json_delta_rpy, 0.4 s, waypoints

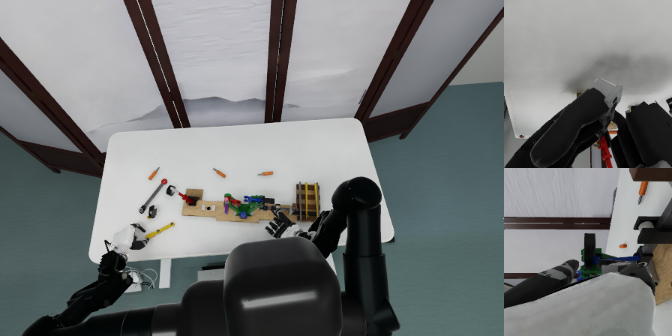R 362 -83 128, 92 39 -2, -1 -2 -100, 21, tips -18 141 185, -14 179 189, -25 143 149, -46 148 144, -68 151 138. L 325 397 18, 31 -62 -71, 89 45 0, 28, tips 44 118 189, 45 185 194, 49 130 149, 69 135 140, 89 138 130. Camera -7 12 1143, 47 -3 -88, -7 -100 0

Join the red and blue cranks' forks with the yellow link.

{"right": {"position": {"x": 0.3, "y": -0.9, "z": -1.0}, "rotation": {"roll": 0.1, "pitch": -0.2, "yaw": -0.2}, "grip": 0.29, "thumb": {"thumb_x": 0.0, "thumb_y": 0.5, "thumb_z": -0.2}, "index": {"index_x": 0.0, "index_y": -0.5, "index_z": 0.0}, "middle": {"middle_x": 0.0, "middle_y": 0.0, "middle_z": -0.1}}, "left": {"position": {"x": 0.2, "y": 0.2, "z": -9.5}, "rotation": {"roll": 0.0, "pitch": -0.1, "yaw": -0.1}, "grip": 0.35, "thumb": {"thumb_x": 0.0, "thumb_y": 0.4, "thumb_z": 0.0}, "index": {"index_x": 0.1, "index_y": -0.3, "index_z": 0.0}}}
